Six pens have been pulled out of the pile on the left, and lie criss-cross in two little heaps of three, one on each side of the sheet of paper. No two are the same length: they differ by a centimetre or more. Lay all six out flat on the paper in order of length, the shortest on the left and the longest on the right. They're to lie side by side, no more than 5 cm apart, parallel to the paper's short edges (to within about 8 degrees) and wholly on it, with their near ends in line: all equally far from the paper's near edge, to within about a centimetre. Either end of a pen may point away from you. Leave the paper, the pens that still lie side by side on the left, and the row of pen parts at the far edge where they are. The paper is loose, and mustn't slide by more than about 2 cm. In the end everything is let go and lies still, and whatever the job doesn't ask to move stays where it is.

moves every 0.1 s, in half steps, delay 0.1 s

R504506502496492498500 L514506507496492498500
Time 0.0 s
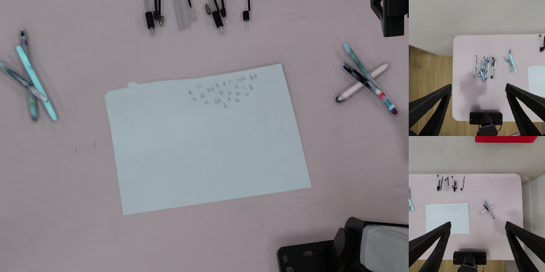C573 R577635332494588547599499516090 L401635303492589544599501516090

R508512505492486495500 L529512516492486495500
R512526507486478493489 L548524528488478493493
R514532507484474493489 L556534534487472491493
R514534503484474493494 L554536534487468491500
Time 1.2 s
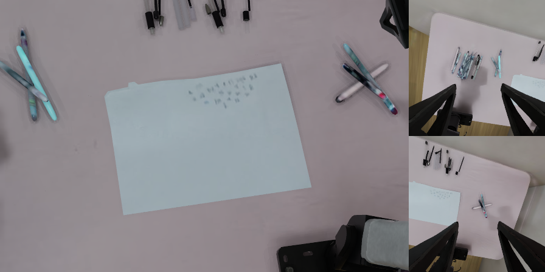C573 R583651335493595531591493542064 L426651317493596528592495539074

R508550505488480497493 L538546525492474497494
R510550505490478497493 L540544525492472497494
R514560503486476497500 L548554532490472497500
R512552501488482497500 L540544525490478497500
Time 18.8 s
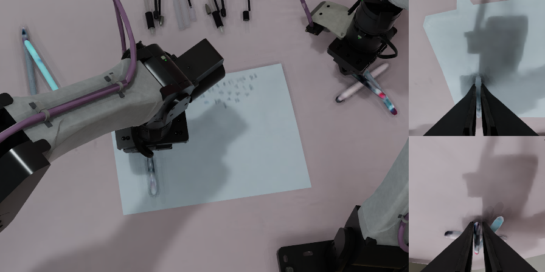C573 R588712343512599491567499574014 L502710306498600499599502515006

R503508484 L508496505
R503508484 L508496505
R503508484 L508496505
R503508484 L506496504
R503508484 L506496502
R501508484 L504496502
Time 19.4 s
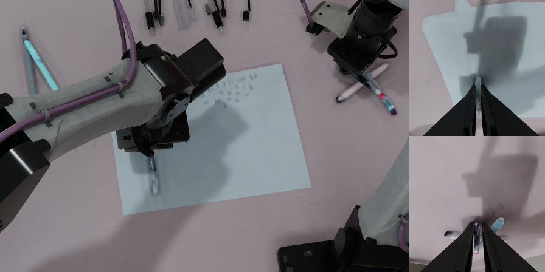C573 R588712343512599491567499574014 L503710306499600499599501515006

R501508486 L504496502
R501508486 L504496502
R501508486 L504496502
R501508486 L504496502
R501508486 L504496502
R501508486 L504496502
R501506486 L504496502
R501508486 L504496502
R501508486496500502486 L504496500500500500522
R501508486496500502486 L504496500500500500522
R501508488496500500493 L504496502500500500517
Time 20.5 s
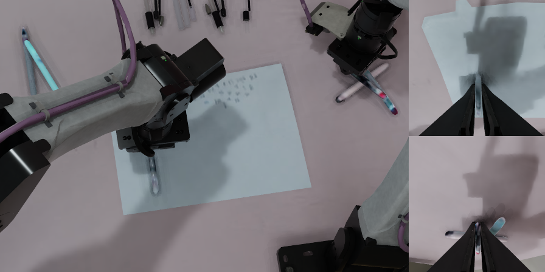C573 R588712342511599491567499574008 L503710306499600500599501516018

R503506488496500500494 L502496500
R503506488496500500494
R501506488
R503486488 L500480498
R501464488 L500464498
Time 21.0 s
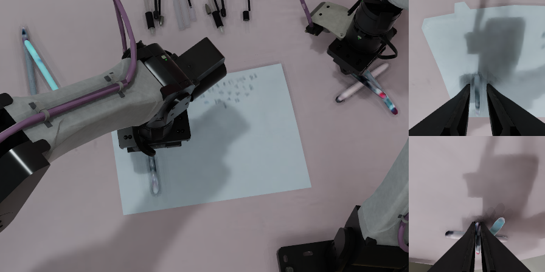C573 R588712342511599491567499574008 L503710307499600500599501516026

R501436488 L500442498
R503408492 L498426498
R488396499506506500494 L488428499498496502500
R472396496510510501494 L478438500498494504500
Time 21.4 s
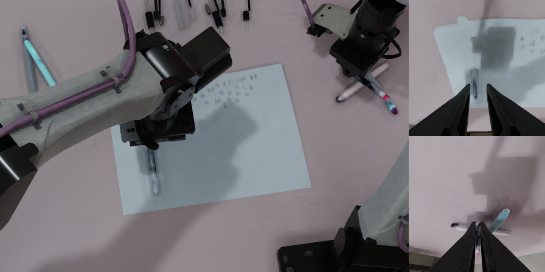C573 R588708340511598487567502574008 L505702308501600501599499516026

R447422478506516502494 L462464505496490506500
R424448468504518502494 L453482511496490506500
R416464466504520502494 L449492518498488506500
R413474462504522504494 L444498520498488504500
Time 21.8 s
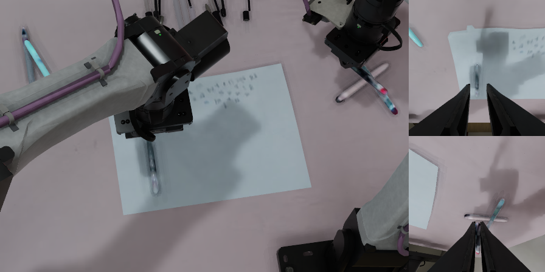C573 R579699338512599489571499571006 L501695310501600502598499520026

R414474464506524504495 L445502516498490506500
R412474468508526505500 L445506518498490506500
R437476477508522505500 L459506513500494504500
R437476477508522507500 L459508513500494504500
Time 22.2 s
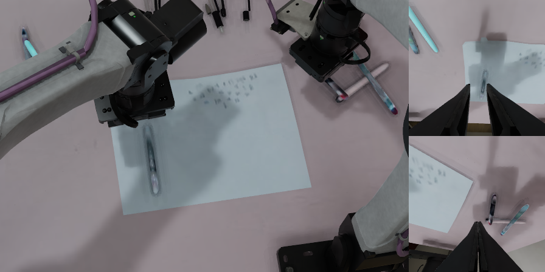C573 R567698333512599489575499566000 L495694313500600501597500526026

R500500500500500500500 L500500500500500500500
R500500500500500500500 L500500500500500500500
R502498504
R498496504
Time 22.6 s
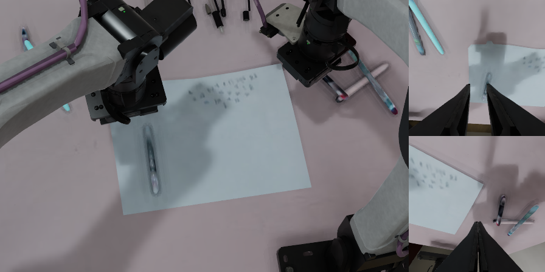C573 R564699331511599488577499564000 L493695313500600501596500528026

R498496504
R498496504
R515496513504498502500
R552500528506494506500
R587502540509490511500
R591502541509488511500
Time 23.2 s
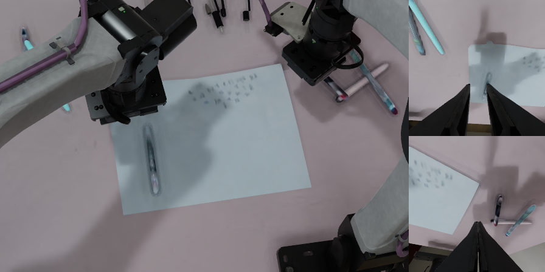C573 R568699332510599489577499564000 L493695313500600501596500528026

R554500530508486507500
R513496519506484504500
R491494515506486504500
R491492513506490504500
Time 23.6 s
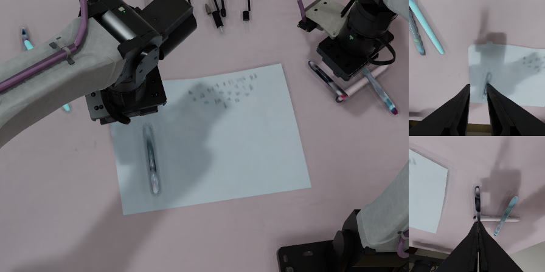C573 R579700335508599491576500565000 L493695313500600501596500528026

R491492513504494504500
R491492511504494504500
R491492511504496504500
R491490511504496504500
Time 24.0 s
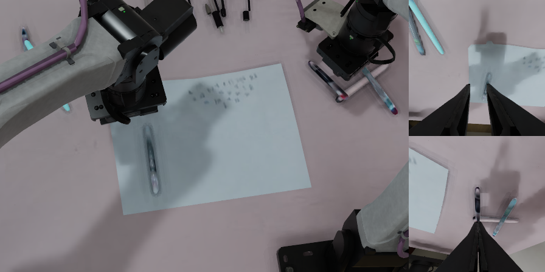C573 R579700336508599491575500566000 L493695313500600501596500528026

R491490511504496504500
R491490511504496504500
R491490511504496504500
R491490511504498504500
R491490511
R493492510
R493492510
R493492510
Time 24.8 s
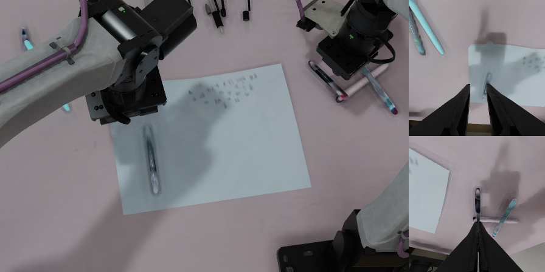C573 R578700336508599491575500567000 L493695313500600501596500528026

R493492508
R493492508
R495492510
R495492510
R493492510
R493492510
R495492510
R495492510 L483504515500496500500
R493492510 L438514548502484502500
R493492510 L382526584504468502500
R495492510 L330536606506456504500
R495492510 L315540595506456506500
R495492510 L361528564508470505500
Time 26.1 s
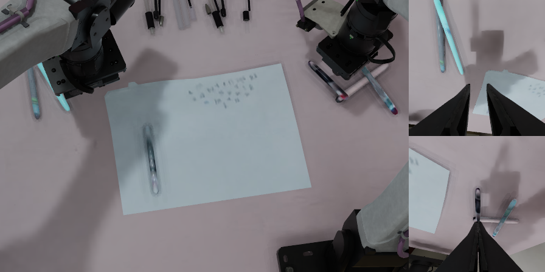C573 R578700336508599491575500567000 L470699328498600501587501549026

R493492510 L432514531508490503500
R493492510 L487504509506502500500
R495492508 L508498501504506498500
R496494504 L504496498
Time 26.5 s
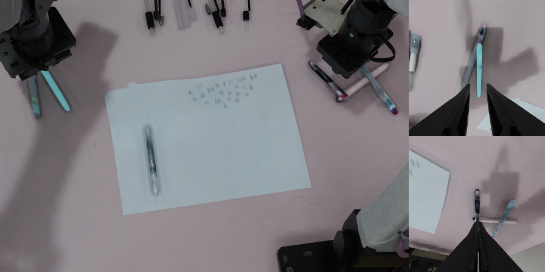C573 R578700336507599492574500567000 L461701332497600503583501555026

R496494504
R496494504
R496494504 L500496498
R496494504 L500496498
R496494504 L500498498
R498496502 L500498496
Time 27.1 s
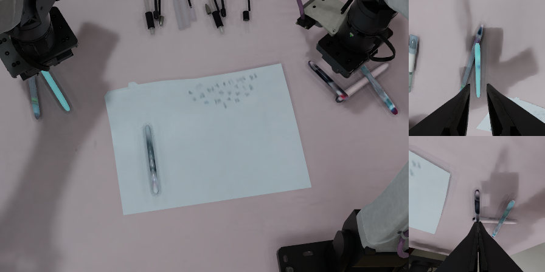C573 R578700337507599492574500567000 L461701332497600503584501554026

L500496496
L500498496
L500496496
L500496496
R500504498500500500514 L500496496
R500510498500500500508 L500496496
R500524496500500500516 L500496496
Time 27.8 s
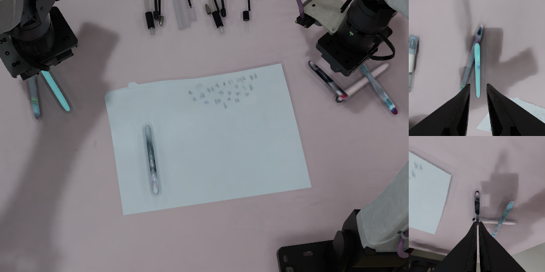C573 R578699337506600493574500567007 L461701332497600503584501554026

R500536496500502500509 L500496496
R500550494500502500513 L500496498
R500554494498502500506
R500544498
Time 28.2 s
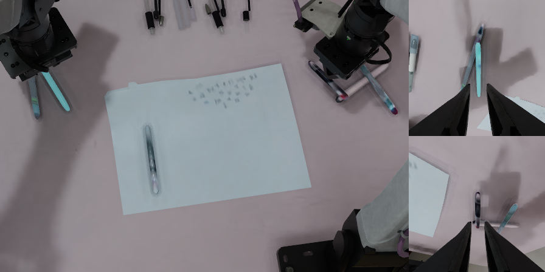C573 R578703336506600492574500567023 L461701332497600503584501554026

R500536502
R500532502
R500532498
R500534496
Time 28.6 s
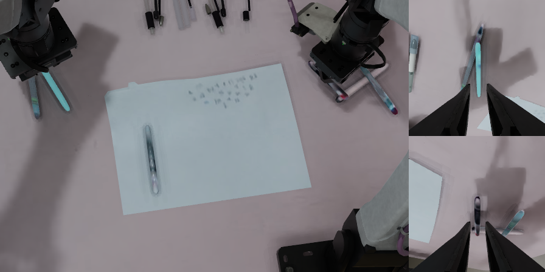C573 R578707337506600493574500567024 L461701332497600504584501554026

R500530496
R500530496
R500526494
R500526494
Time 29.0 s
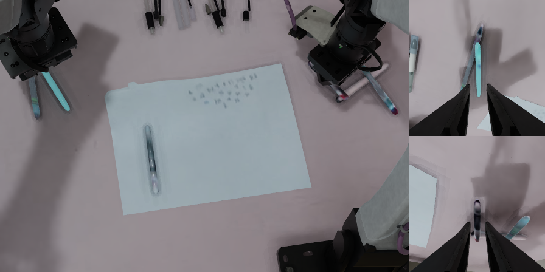C573 R578710337506600493574500567024 L461701332497600504584500554026

R500522494
R500518494
R500516494
R501514492
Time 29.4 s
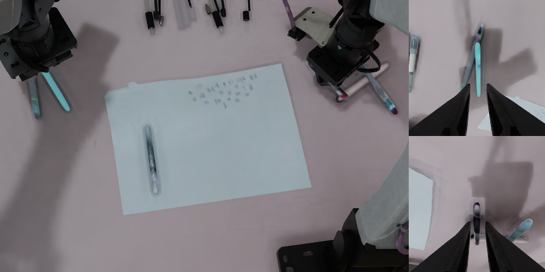C573 R578711337506600493574500567024 L461701332497600504584500554026

R501514492
R501514492
R501514492
R501514492
R501512492
R500508494
